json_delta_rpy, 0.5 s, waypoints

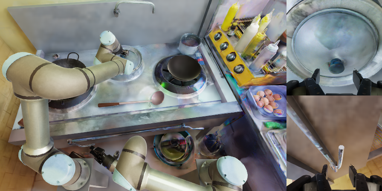R 153 344 -118, 51 86 -1, -35 20 -91, 44. L 770 170 145, 53 -11 -84, 24 97 3, 66. Camera -86 13 944, 53 0 -85, 0 -100 1

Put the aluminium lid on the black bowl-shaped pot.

{"right": {"position": {"x": -0.2, "y": 0.1, "z": 0.2}, "rotation": {"roll": 0.0, "pitch": -0.1, "yaw": 0.1}}, "left": {"position": {"x": 22.2, "y": -2.9, "z": -39.0}, "rotation": {"roll": 0.1, "pitch": 5.4, "yaw": 0.1}, "grip": 0.75}}
